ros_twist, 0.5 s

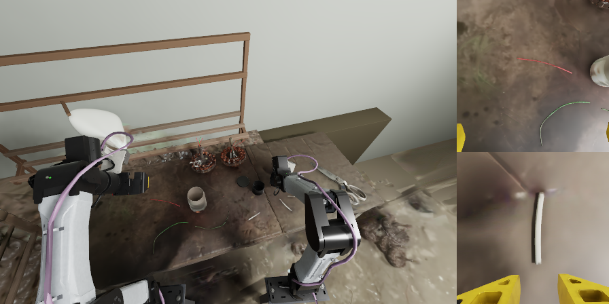R 409 -290 50, 49 -29 -82, -51 -86 0, 24. L 281 295 308, 49 1 -87, 0 -100 -1, 94. Camera -44 -8 817, 65 -4 -76, -7 -100 0

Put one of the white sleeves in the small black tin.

right_twist: {linear: {x: 0.032, y: -0.025, z: -0.044}, angular: {x: 0.01, y: 0.00, z: -0.02}}
right_gripper: {position: 0.023}
left_twist: {linear: {x: 0.000, y: 0.000, z: 0.000}, angular: {x: 0.00, y: 0.00, z: 0.00}}
left_gripper: {position: 0.094}
